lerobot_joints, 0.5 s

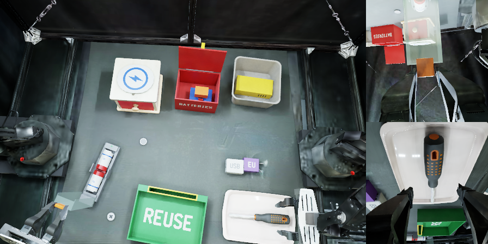R joints 60 -14 53 -27 42 -99, -192 -281 74, -1 35 -94, -100 3 2, 61. L joints -76 14 15 32 117 31, -187 306 204, 86 -28 -44, 31 95 0, 23. Camera -182 12 923, 30 0 -95, 4 -100 1
{"right_j1.pos": 59.9, "right_j2.pos": -13.6, "right_j3.pos": 53.4, "right_j4.pos": -26.5, "right_j5.pos": 42.3, "right_j6.pos": -98.9, "right_grip.pos": 84, "left_j1.pos": -75.6, "left_j2.pos": 13.7, "left_j3.pos": 14.9, "left_j4.pos": 32.0, "left_j5.pos": 116.7, "left_j6.pos": 30.7, "left_grip.pos": 32}

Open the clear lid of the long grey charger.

{"right_j1.pos": 59.9, "right_j2.pos": -12.4, "right_j3.pos": 53.4, "right_j4.pos": -26.6, "right_j5.pos": 42.3, "right_j6.pos": -98.5, "right_grip.pos": 85, "left_j1.pos": -76.3, "left_j2.pos": 15.3, "left_j3.pos": 13.7, "left_j4.pos": 32.6, "left_j5.pos": 117.1, "left_j6.pos": 30.3, "left_grip.pos": 23}
